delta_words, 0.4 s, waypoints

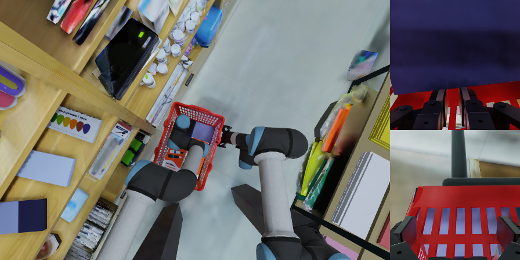R 145 1460 126, -61 77 19, -31 -1 -95, 73. L -97 1465 202, -14 99 9, -41 3 -91, 12. Camera 889, 0 99 11, 100 0 0

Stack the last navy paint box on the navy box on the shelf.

R right 0 close 1 L right 6 up 26 near 5 tipaway 4 cw 2 tipright 2 open 15
